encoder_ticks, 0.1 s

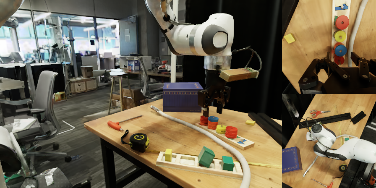R joints 15 37 -13 -94 12 131 -81, 687 47 69, 1 3 -100, -97 23 0, 62. Camera 67 -297 316, 61 76 -24, 77 -63 -4
2213,2464,1901,973,2189,3534,1122,62

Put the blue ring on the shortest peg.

2224,2457,1890,967,2176,3529,1143,62
